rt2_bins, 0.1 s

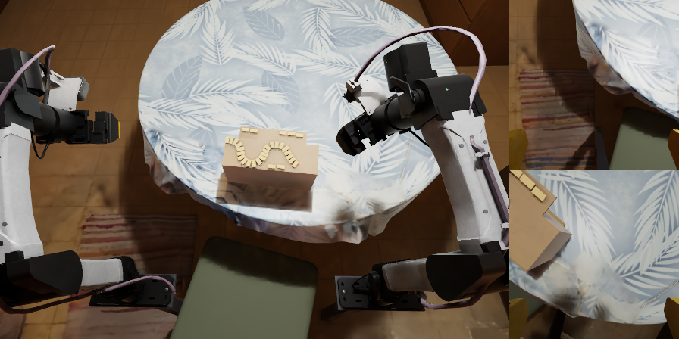R 303 -241 281, 43 17 -89, 57 -81 12, 93. L 279 354 305, 48 -2 -88, 1 -100 3, 94. Camera -112 -23 841, 48 3 -87, 2 -100 -2

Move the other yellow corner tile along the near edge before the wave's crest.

0 126 121 130 130 128 119 0 128 128 128 128 128 128 0
